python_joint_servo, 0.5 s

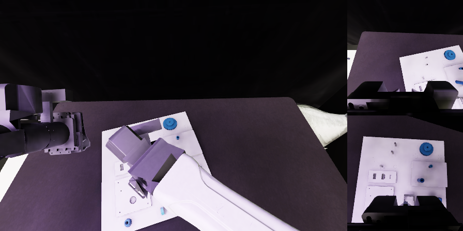R joints 48 106 88 -50 15 30, 289 30 101, 44 9 -90, 24 -97 2, 9. L joints 0 88 79 -46 0 0, 367 250 167, 58 0 -82, -1 -100 -1, 33. Camera 166 -20 565, 58 -2 -81, -7 -100 -3
right.servo_j([0.830, 1.856, 1.539, -0.871, 0.263, 0.523])
right.gripper.move(0.009)
left.servo_j([-0.003, 1.539, 1.381, -0.799, -0.002, 0.007])
left.gripper.move(0.033)

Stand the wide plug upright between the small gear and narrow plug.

right.servo_j([1.121, 1.809, 1.383, -0.831, 0.387, 0.854])
right.gripper.move(0.000)
left.gripper.move(0.032)
